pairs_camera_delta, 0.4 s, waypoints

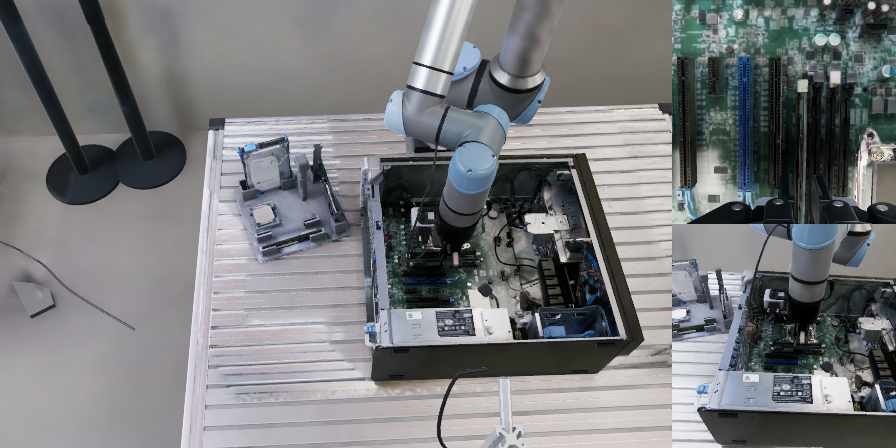R 228 73 1277, 0 55 83, -2 -83 55, 16. Camera 1158, 0 -55 -83

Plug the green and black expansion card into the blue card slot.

position x=-15 y=-60 z=-82 grip=+13
